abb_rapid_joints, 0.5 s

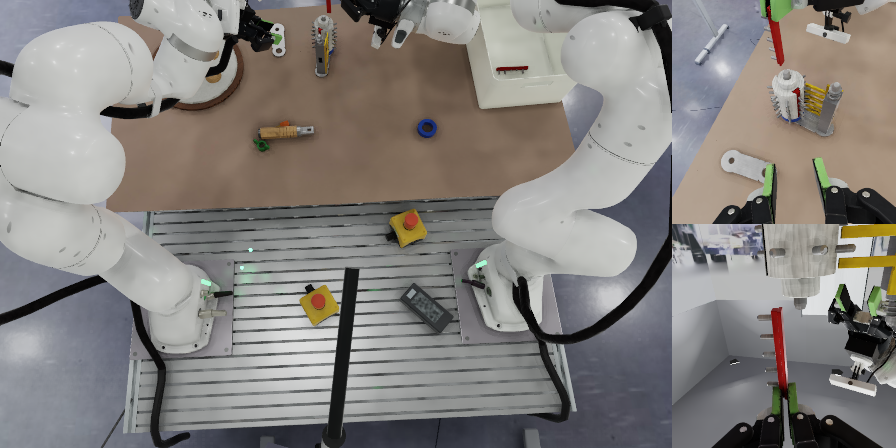R joints -27 32 50 -114 109 123 28, 619 -10 211, 30 95 13, -95 30 -1, 8. L joints -38 -4 16 -133 -66 152 99, 550 137 153, 33 -63 -71, -89 -46 0, 40. Camera -219 21 1083, 29 -1 -96, -6 -100 -1
T_ROB_R: MoveAbsJ [-27.2,32.2,50.3,-113.9,109.4,123.1,27.6], vmax, fine, tool0;
T_ROB_R: g_MoveTo 7.8;
T_ROB_L: MoveAbsJ [-38.0,-4.2,16.4,-132.9,-66.3,151.8,99.4], vmax, fine, tool0;
T_ROB_L: g_MoveTo 40.0;

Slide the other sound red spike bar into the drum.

T_ROB_R: MoveAbsJ [-26.4,35.0,49.8,-113.4,110.7,123.2,25.0], vmax, fine, tool0;
T_ROB_R: g_MoveTo 0.0;
T_ROB_L: g_MoveTo 40.3;
